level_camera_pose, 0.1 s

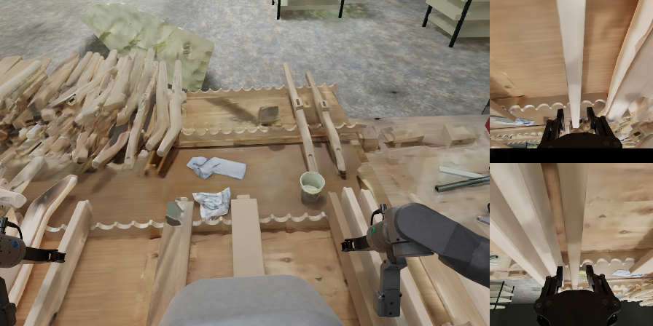R 260 657 463, -2 87 49, -100 0 -5, 40. L -445 657 433, -2 88 48, -100 0 -5, 41. Camera 790, 0 65 76, 100 0 0
R565664366498587549400500495040 L389664358498588548400500495041

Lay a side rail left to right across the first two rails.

R565669366498587549400500495029 L389664358498588548400500495040
